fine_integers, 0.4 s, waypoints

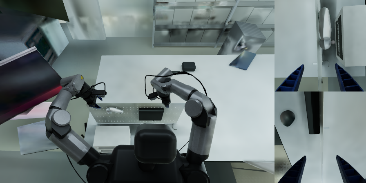R 432 -160 382, 3 -23 -97, 100 2 3, 60. L 425 318 378, 1 -35 -94, -100 -1 -1, 61. Camera -103 23 1306, 56 3 -83, 2 -100 -2
43174,-16038,38182,20692,20985,-2166,6011,42451,31772,37789,20376,-20178,3802,6060

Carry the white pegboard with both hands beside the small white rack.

42020,-16330,40233,20713,21126,-2529,6091,41585,32038,39949,20423,-20123,3643,6150
